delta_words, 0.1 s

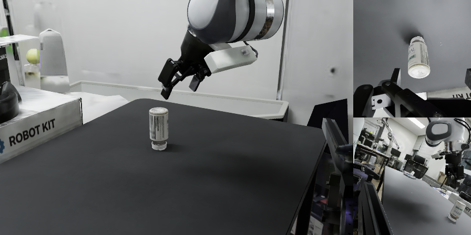R 5 261 850, -32 89 33, -72 0 -70, 88. Camera 435, 0 35 94, 100 0 0

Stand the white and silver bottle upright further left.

R left 19 down 29 away 31 tipaway 2 tipleft 2
